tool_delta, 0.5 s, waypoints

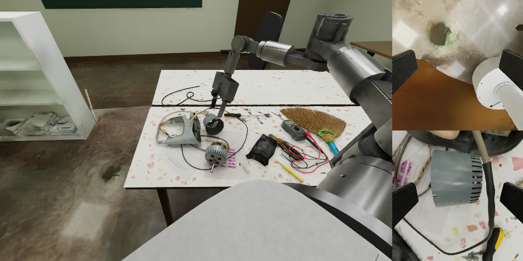R 106 503 714, -22 96 -17, -27 11 96, 93. L -635 576 75, 0 100 2, 81 -1 59, 94. Base. Head -36 42. Camera 626, 0 67 74, 100 -1 0

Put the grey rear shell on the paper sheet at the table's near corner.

R499500546500500500501 L500500500500500500500
